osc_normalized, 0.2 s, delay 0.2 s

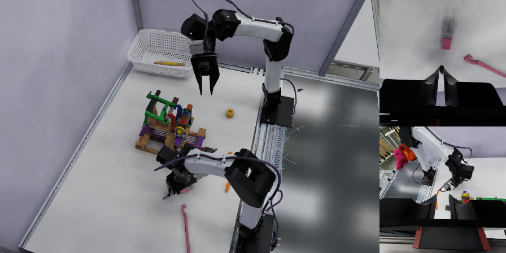R 256 -3 376, -20 94 -28, 97 15 -17, 29. L 311 243 43, 9 -1 -100, -76 65 -8, 10. Camera 126 621 1074, 16 -55 -82, -96 -28 -1

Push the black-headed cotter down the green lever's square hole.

[0.000, 0.000, 0.000, 0.000, 0.000, 0.000, 0.31, -0.002, -0.038, 0.056, -0.191, -0.010, 0.094, 1.00]
